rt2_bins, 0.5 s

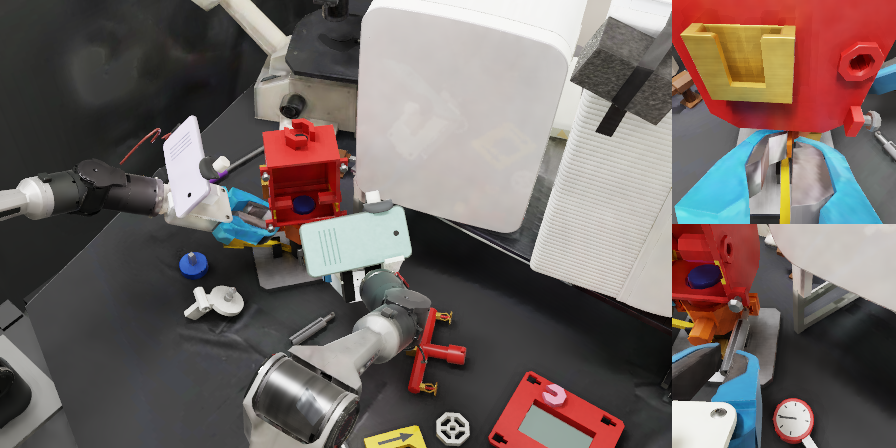R 451 -72 100, 56 63 -54, 74 -67 0, 14. L 447 57 95, 62 -60 -50, -70 -72 0, 10. Camera -191 -482 1119, 53 34 -78, 54 -84 0

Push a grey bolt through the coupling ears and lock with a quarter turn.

0 130 128 127 128 128 128 255 128 128 128 128 128 128 255
